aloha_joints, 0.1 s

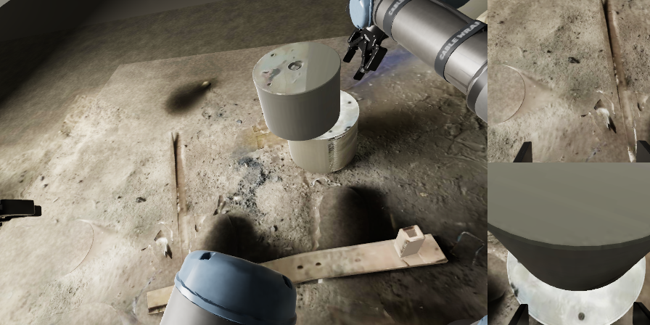R joints -89 -114 -70 -84 120 -85, 674 -290 313, 2 50 -86, 100 -7 -1, 88. L joints -24 -64 -102 -90 65 64, 369 525 442, 47 2 -88, -1 -100 -3, 88. Camera -2 0 848, 65 9 -76, -15 -96 -24
[-0.419, -1.122, -1.781, -1.572, 1.137, 1.111, 1.00, -1.548, -1.992, -1.216, -1.467, 2.095, -1.477, 1.00]

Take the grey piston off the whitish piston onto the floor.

[-0.419, -1.122, -1.781, -1.572, 1.137, 1.111, 1.00, -1.550, -1.986, -1.208, -1.475, 2.088, -1.475, 1.00]
